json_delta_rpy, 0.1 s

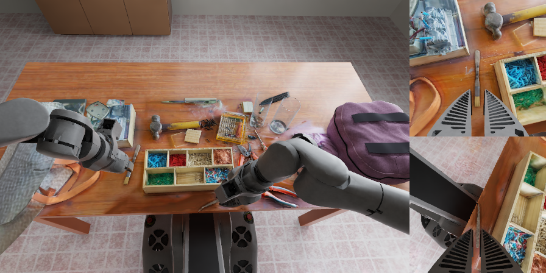R 378 -62 41, 1 32 -95, 90 40 14, 15. L 486 252 57, 21 -3 -98, -19 -98 -1, 27. Camera 188 22 742, 52 -5 -85, -4 -100 3

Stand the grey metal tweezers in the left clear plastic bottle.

{"right": {"position": {"x": -2.8, "y": 1.5, "z": -4.1}, "rotation": {"roll": 0.0, "pitch": 0.4, "yaw": 0.2}}, "left": {"grip": 0.22}}
